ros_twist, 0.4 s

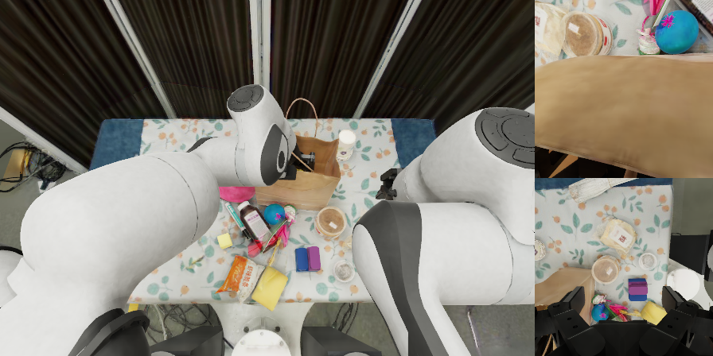R 337 -253 329, 3 -2 -100, -100 0 -3, 85. L 518 -105 156, -1 -34 -94, 17 92 -34, 48. Camera 200 -37 872, 38 1 -92, 0 -100 -2

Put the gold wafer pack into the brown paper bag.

right_twist: {linear: {x: 0.000, y: 0.000, z: 0.000}, angular: {x: 0.00, y: 0.00, z: 0.00}}
right_gripper: {position: 0.085}
left_twist: {linear: {x: -0.001, y: 0.000, z: -0.004}, angular: {x: -0.01, y: 0.00, z: 0.01}}
left_gripper: {position: 0.048}
